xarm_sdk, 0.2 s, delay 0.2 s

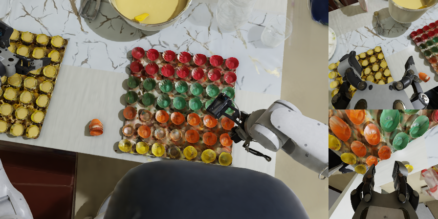R 344 -168 64, 9 15 -98, 84 -54 0, 51. L 459 441 195, 76 -32 -56, -40 -92 -1, 121. Camera 184 29 980, 19 3 -98, 15 -99 0
right.set_servo_cartesian([344.1, -168.4, 63.9, -179.7, -10.3, 57.6])
right.set_gripper_position(356)
left.set_servo_cartesian([459.2, 441.2, 194.6, -179.0, -55.9, -24.3])
left.set_gripper_position(850)

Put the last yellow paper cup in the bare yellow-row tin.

right.set_servo_cartesian([399.6, -244.3, 60.4, -180.4, -10.3, 56.5])
right.set_gripper_position(357)
